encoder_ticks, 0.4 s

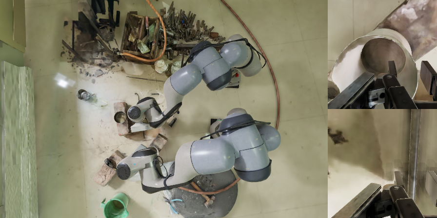R joints 34 43 -3 -96 0 142 109, 584 154 19, 5 1 -100, 97 24 5, 32. L joints 18 12 1 -118 0 121 94, 505 391 168, -16 -3 -99, 95 25 -17, 34. Camera 408 217 1141, 1 -12 -99, -100 -7 0
2440,2534,2017,952,2051,3660,3283,32,2250,2190,2061,707,2052,3423,3119,34

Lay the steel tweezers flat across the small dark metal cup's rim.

2439,2530,2018,947,2050,3661,3284,32,2253,2187,2060,715,2047,3414,3124,34
